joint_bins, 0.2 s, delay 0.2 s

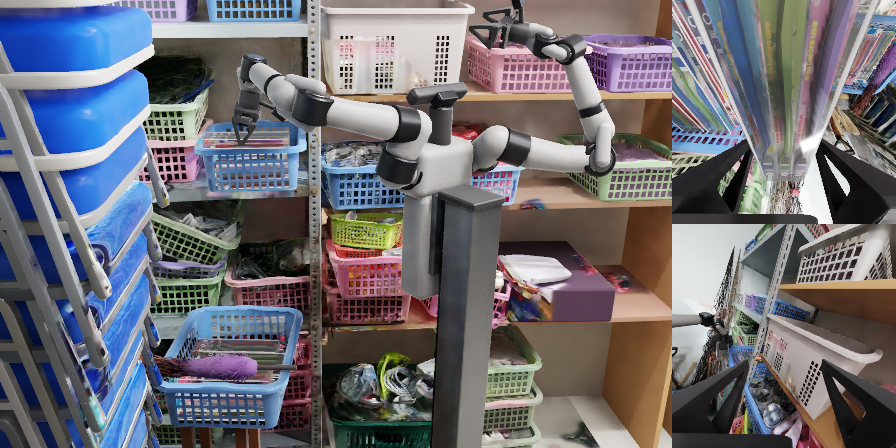R joints -152 128 -54 -132 119 53 -16, 103 -193 915, 88 43 20, 36 -88 31, 89. L joints -105 74 -74 -89 4 -26 -89, 449 343 610, 19 14 -97, -83 55 -8, 70. Torso joints 706. Base. Camera -1287 1224 1061, 77 -53 -34, -57 -82 0

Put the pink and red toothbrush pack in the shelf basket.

128 128 128 128 128 128 128 253 133 111 133 136 127 132 127 156 128 128 128 128
